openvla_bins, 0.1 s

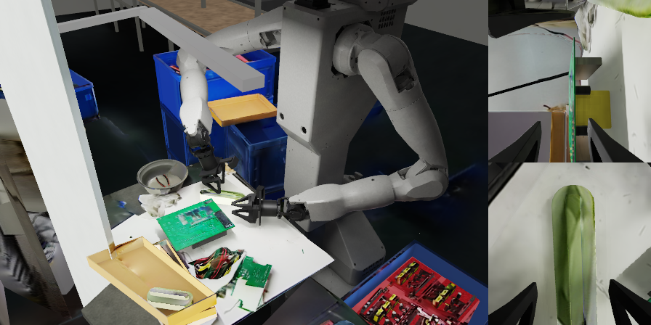R -90 87 1458, 34 81 47, -21 56 -80, 61. L -32 157 1360, -100 -1 5, 3 82 57, 40. Camera 964, 0 -83 -56

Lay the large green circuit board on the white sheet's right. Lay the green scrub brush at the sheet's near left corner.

127 132 130 128 126 127 176 123 131 129 128 128 128 113
